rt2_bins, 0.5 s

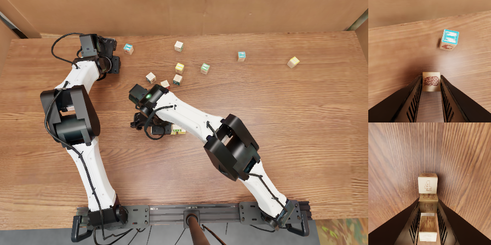R 305 104 36, 1 1 -100, 100 0 1, 30. L 606 313 28, 60 -9 -79, -15 -99 0, 29. Camera 66 33 790, 32 -1 -95, -3 -100 0

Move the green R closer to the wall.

0 128 128 120 128 128 128 204 132 128 151 130 124 128 205
